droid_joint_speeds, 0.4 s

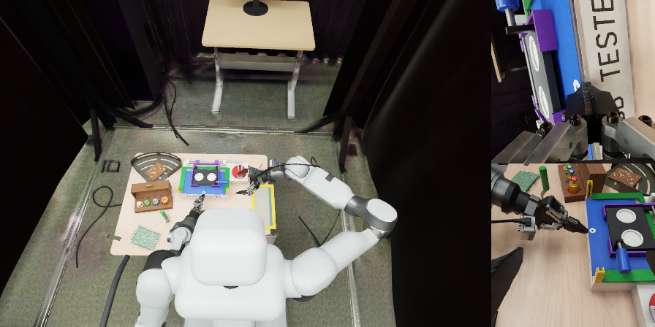R joints 16 34 -63 99 58 -12 -45, 438 6 255, 1 83 -56, 100 -2 0, 99. L joints -92 77 154 -111 80 -4 18, 455 189 59, 89 -15 -43, -42 7 -90, 0. Camera -104 -27 1366, 51 0 -86, 3 -100 2

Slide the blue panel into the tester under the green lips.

[0.00, 0.00, 0.00, 0.00, 0.00, 0.00, 0.00, 0.01, -0.12, 0.00, 0.00, 0.06, -0.02, -0.01, 0.05, 1.00]
